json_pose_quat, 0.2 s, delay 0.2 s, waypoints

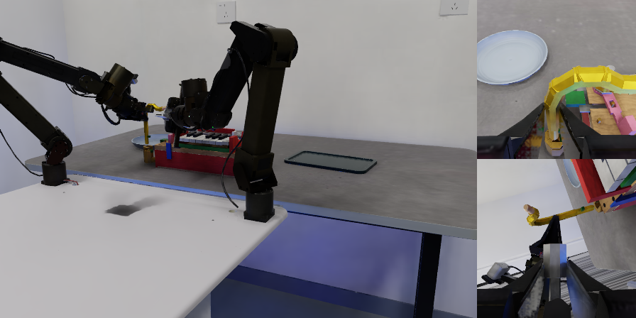R 193 55 177, 51 85 -15, -31 1 -95, 20. L 277 201 149, 86 -1 -52, -1 -100 -1, 13. Camera -817 -631 371, 88 40 -26, 41 -91 -1
{"right": {"position": [0.193, 0.055, 0.177], "rotation": [0.644, -0.698, 0.299, -0.087], "gripper": 0.020}, "left": {"position": [0.277, 0.201, 0.149], "rotation": [0.001, -0.871, 0.008, -0.491], "gripper": 0.013}}

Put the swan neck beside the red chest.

{"right": {"position": [0.192, 0.054, 0.177], "rotation": [0.646, -0.698, 0.297, -0.088], "gripper": 0.009}, "left": {"position": [0.280, 0.192, 0.145], "rotation": [-0.032, -0.864, 0.010, -0.502], "gripper": 0.000}}
